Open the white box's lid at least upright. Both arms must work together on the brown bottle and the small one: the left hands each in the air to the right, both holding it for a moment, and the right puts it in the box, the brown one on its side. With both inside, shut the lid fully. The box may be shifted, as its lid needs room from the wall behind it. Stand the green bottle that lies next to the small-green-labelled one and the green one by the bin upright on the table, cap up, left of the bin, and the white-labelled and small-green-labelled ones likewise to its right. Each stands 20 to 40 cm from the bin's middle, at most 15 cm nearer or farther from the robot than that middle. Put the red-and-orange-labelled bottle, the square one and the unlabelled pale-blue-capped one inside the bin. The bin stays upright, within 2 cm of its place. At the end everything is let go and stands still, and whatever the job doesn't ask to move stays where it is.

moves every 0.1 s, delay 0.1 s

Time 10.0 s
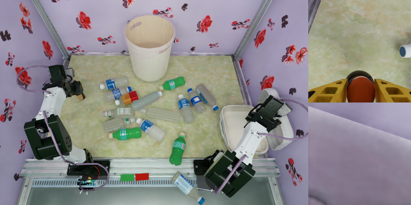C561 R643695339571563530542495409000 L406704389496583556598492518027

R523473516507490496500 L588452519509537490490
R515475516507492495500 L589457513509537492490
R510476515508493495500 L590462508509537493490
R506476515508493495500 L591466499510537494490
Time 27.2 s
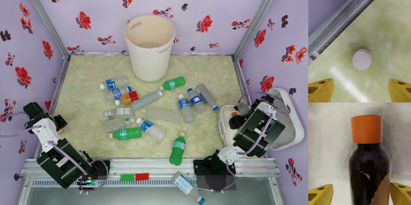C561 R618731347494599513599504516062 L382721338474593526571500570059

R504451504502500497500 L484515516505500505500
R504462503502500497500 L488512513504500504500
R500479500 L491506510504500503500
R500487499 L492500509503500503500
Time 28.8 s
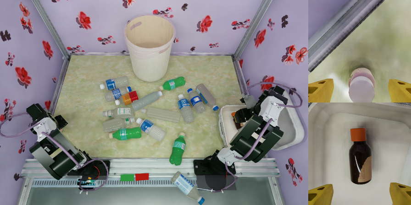C561 R620716349497599516599500516062 L377728342471591529571500570059

R474492522515492504500 L501500499500500500460
R449484535527484508500 L501500500500501500460
R427482543536478512500 L501501499499500499476
R413479546542472515500 L503502498499500499477
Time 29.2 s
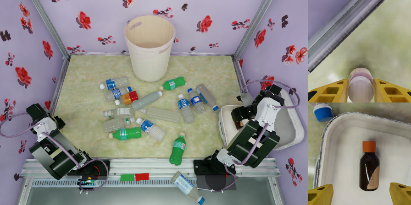C561 R611712353494596529597499525062 L377728343471591529571500570025

R408474547546469517500 L504502496498500498477
R409468544548465518500 L507493494497501497490
R409462540549463518500 L509484492496501495490
R412456531550461517500 L516466498497505494490
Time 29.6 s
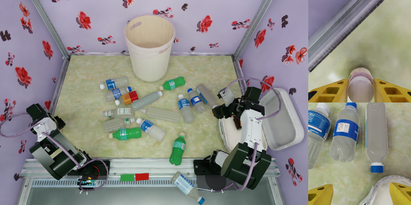C561 R583706363468575557584495554062 L378728342472592529571500570025

R413451522551460515500 L519449508500509494490
R419451509548461514500 L540448527506523491490
R423452499546462512500 L565457541509535486490
R435460492539467510500 L586471546510545482490
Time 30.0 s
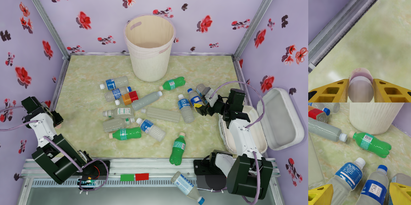C561 R557697368436543564560477576062 L383715346478592532577496563025

R445468487532472509500 L592476545511548481490
R461476488524480507500 L592474543513548482490
R471485489517485505500 L592472542514548483490
R483493493510491504500 L594471538515547484490
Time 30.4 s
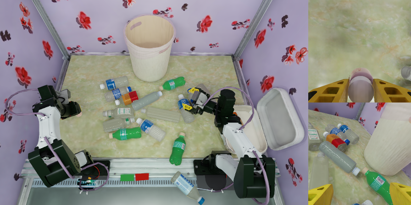C561 R541689365419522554542458580062 L409709359511589544595478521025

R490499495505494503500 L594470534517546485490
R494503497502496503500 L595468530519545487490
R494504497501496502500 L595466530522544488490
R495505497500496502500 L596463527524543488490
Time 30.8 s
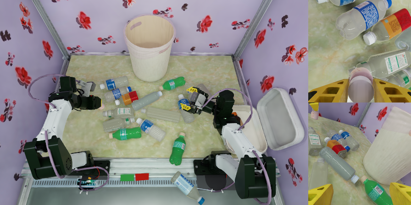C561 R539687364417518552540453579062 L438705367541582540591466475025

R495505497500496502500 L597462523526541488490
R495505497500496502500 L597460519527539489490
R495504497500497502500 L598459517529538489490
R497500498 L598458515531535488490
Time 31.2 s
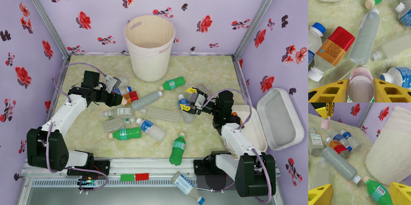C561 R539688364416518551539454580062 L464701370561572533573466440025

R498498499 L598457513532532488490
R500498500 L596458509532528488490
L593457507531525487490
L580460506528519488490
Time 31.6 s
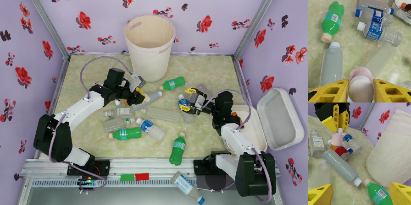C561 R538688363414516549538454580062 L497695370577559523543480412025

L568464506525514489490
L550471506520510491490
L538476506516507492490
L523479508513505494490
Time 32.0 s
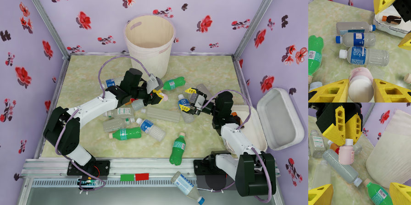C561 R538688363414516549538454580062 L515691368584550520528490404025

L516481509510503495490
L511481509509502496490
L511481508509502496490
L510483507508502496490
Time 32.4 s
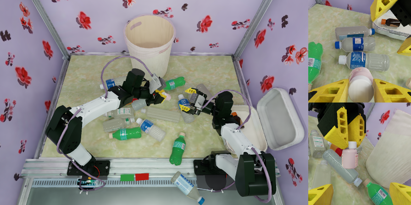C561 R538688363414516549538454580062 L518690368585548520526494404025

L510483507508503496490
L509485505507502497490
L506491503504502498490
L503497500
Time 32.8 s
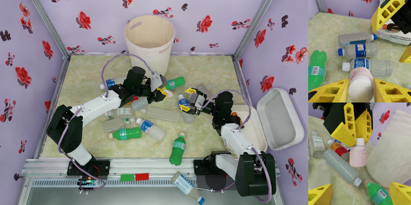C561 R538688363414516549538454580062 L520686370587544522525499403025

hold
hold
hold
hold
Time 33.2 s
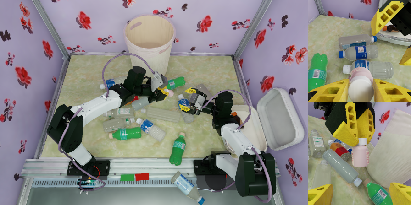C561 R538688363414516549538454580062 L521686370587544522524500403025

hold
R492499509501502500493
R484498518503505500493
R473499524504504500500
R470495527506505501500
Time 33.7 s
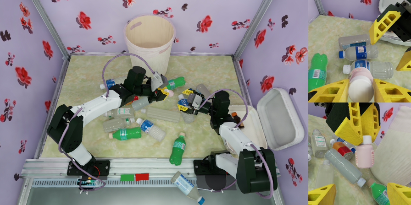C561 R534691364414518548537457582056 L521686370587544522524500403025

R472490527507505502500
R476482527509504502500
R480477524510504503500
R482477521509503503500
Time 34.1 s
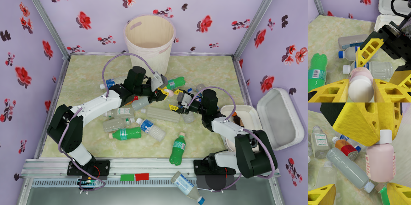C561 R525697368414522546535459584056 L521686370587544521524500403025

R488479516508502503500
R492477514509502503500
R495474512510502503500
R495475511510501503500
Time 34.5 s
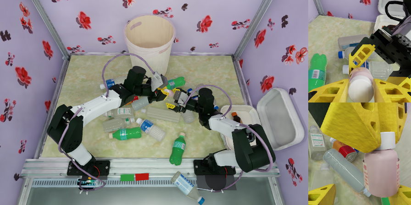C561 R522698370415523547536460584056 L521686370587544521524500403025

R495475510510501503500
R495475510510501503500
R495477508509501503500
R498485506506501502500
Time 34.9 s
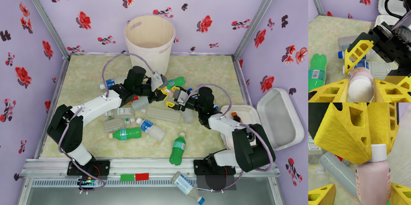C561 R521694371414519548536456582056 L521685370587544521524500403025

R501496503
R501501501
R501503501
R501503501
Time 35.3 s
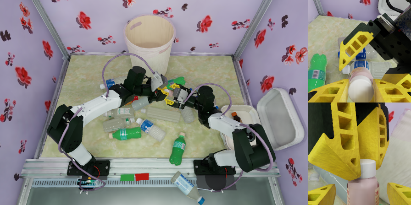C561 R521691372414515549537453580056 L521685370587544521524500403025

R501503500
R501503500
R501503500
R501503500
R501503500
R501502500
R501502500
R501502500499500500460
R500502499499500500460
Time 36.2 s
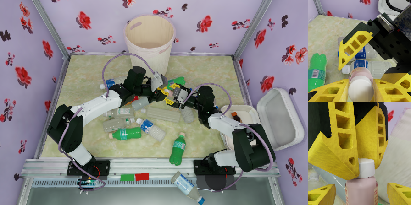C561 R521691372414515549537453580046 L521686370587544521524500403025

R500502499499500500464
R500501499499500500474
R501501500499500500474
R501501500499500500474
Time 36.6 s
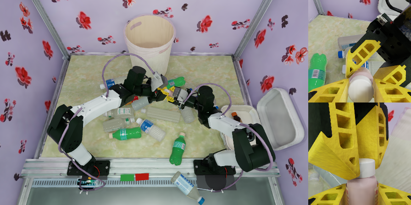C561 R521691372414516549537453580027 L521686370587544521524500403025

R500501499
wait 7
L500501499500500500540
L499502498500501500540
L488498495499501501540
L476494491498501502519
R500499499502499500490 L467495497497499507513
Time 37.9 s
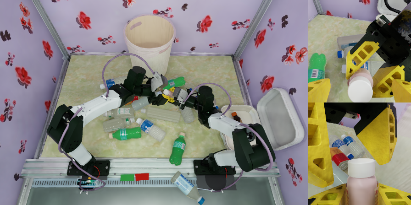C561 R521692372414517549537455581027 L520686370587545520523498403071

R499501497501498499490 L460494506497496510505
R512506489497497498490 L480512527497494516500
R525510480494496497490 L502527543498493520500
R548520471483501495490 L518544557499493524500
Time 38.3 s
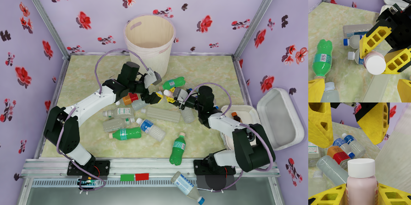C561 R523693372415519549538458582027 L513685375582553522528496404080

R562529463474504494490 L518563560498491527500
R568536462466511494490 L517562554501492526500
R568543461461515495490 L516553551504493524500
R567542458459521496490 L513540544507494520500
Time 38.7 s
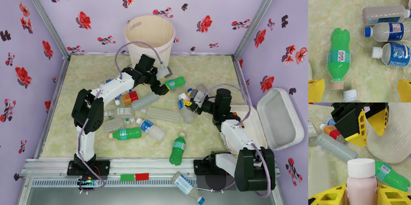C561 R546699367426535557551474582027 L522702394568569525535500406080

R568533457460526496490 L511533539507495516500
R570522455465529493490 L506526526506497513500
R573518454467532490490 L505520520505498510500
R574517449467532487490 L501513510503499507500
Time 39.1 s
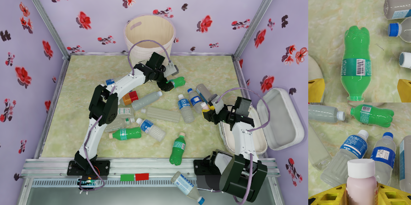C561 R572708358449560562578500563027 L527712406558575531538509408080

R573515445467531486490 L500507505503499505500
R571511441468529486490 L499505502502500505500
R569510438469528487490 L499505501502500504500
R564513443473524490490 L499504501502500504500
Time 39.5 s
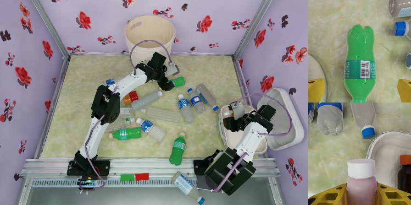C561 R600711344485583554597502525027 L528713407556576532538511408080

R559516449477521492490 L499506501502500504500
R542529466485513495490 L499505501501500503500
R529539480491506495490 L499505501
R513544492496500497490 L499503501
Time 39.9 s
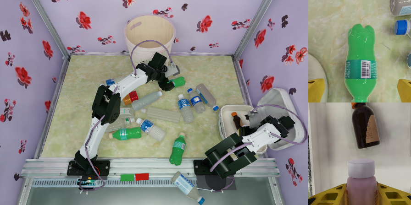C561 R618718329502593536600499498027 L528713407555577533538513408080

R504546497498498499490
R500536498500497500490
R498528498500497500490
R499516499500497500490
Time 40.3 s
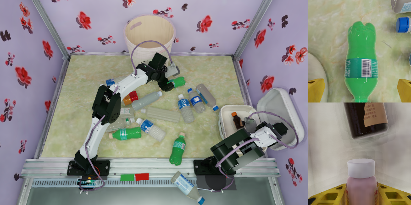C561 R618731327500595532600501496027 L527714408554577533538513408080

R499509500501497499490
R499505500501497499490
R497505499500497500490
R496505499500497501490
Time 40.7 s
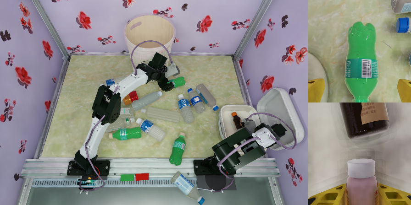C561 R619733327502594533600500496027 L527714408554577533538513408080

R496505499500497501490
R496504499500497501490
R496503499
R498501500
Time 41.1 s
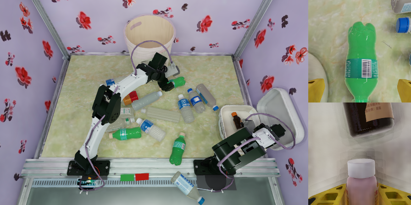C561 R618734327501595533600500498027 L527714408554577533538513408080

hold
hold
hold
hold
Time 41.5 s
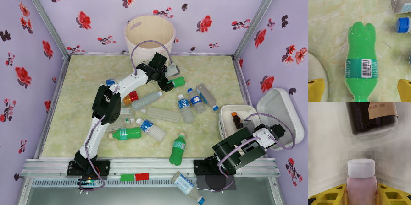C561 R618735326501595532600500499027 L527714408554577533538513408080

R496500500500500502525 L505510504501500500500
R494500499499500503525 L511520509502500499500
R492488497499501504522 L514531512
R490475496498501505500 L516537513
R496455500498504503500 L515532511502500499500
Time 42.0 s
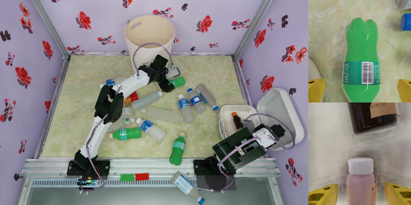C561 R617734326499595532600501499051 L529721409553578532537513408080

R505438505499507499500 L514523512503499498500
R517437516499516493500 L513514511503499497500
R523444524498524491500 L512511511504499497500
R528453537499533490500 L508506509503499498500
